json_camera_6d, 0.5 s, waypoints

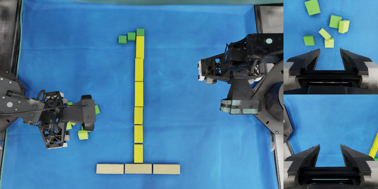R 215 -44 670, -1 23 97, -100 -1 -1, 47. L -233 87 727, 1 24 97, 14 96 -24, 47. Camera 801, 2 -23 -97
{"right": {"position": [0.215, -0.044, 0.670], "rotation": [-0.008, 0.973, -0.229, -1.000, -0.010, -0.007], "gripper": 0.047}, "left": {"position": [-0.233, 0.087, 0.727], "rotation": [0.991, -0.133, 0.028, 0.136, 0.961, -0.241], "gripper": 0.047}}

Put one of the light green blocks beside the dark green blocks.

{"right": {"position": [0.215, -0.043, 0.670], "rotation": [-0.004, 0.972, -0.234, -1.000, -0.008, -0.017], "gripper": 0.048}, "left": {"position": [-0.241, 0.086, 0.734], "rotation": [0.992, -0.121, 0.041, 0.127, 0.966, -0.225], "gripper": 0.048}}
